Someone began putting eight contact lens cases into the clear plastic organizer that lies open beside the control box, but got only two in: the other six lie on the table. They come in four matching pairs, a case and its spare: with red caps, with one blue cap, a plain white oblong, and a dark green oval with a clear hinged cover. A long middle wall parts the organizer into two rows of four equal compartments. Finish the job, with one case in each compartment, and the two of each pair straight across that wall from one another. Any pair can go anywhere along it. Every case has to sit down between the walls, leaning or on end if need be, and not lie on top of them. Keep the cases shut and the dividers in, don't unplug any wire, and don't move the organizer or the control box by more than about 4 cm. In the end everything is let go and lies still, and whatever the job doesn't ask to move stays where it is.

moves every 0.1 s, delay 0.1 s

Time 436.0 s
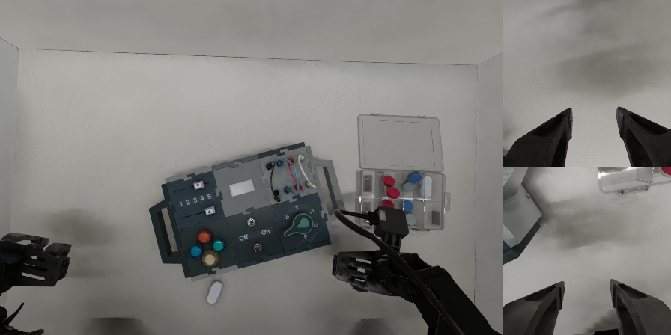C587 R558636201499597476402503518047 L410631215499600500403499526039

R474505479506502498500
R472504479506501498500
R470505478506500498500
R469506477506501498500
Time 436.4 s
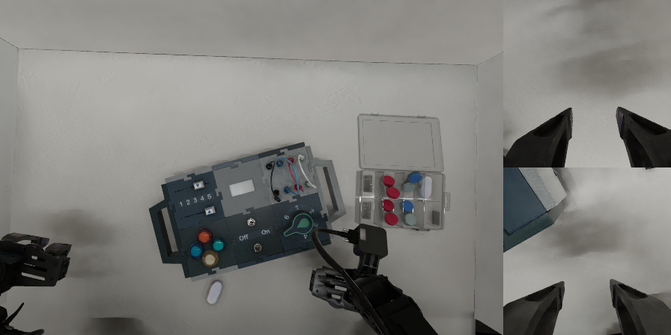C587 R548636196499599484403503522047 L410631215499600500403499526039

R478505482504500498500
R478506483505499498500
R477506483506501497500
R470507480507500497500
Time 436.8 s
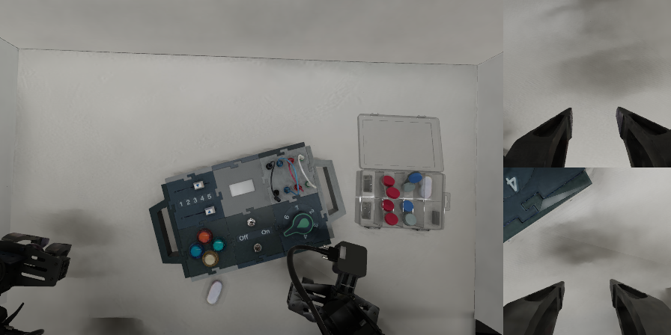C587 R539637191500600492404502526047 L410631215499600500403499526039

R469508479506500497500
R469508481506500497500
R468508484507500497500
R466507486508500497500
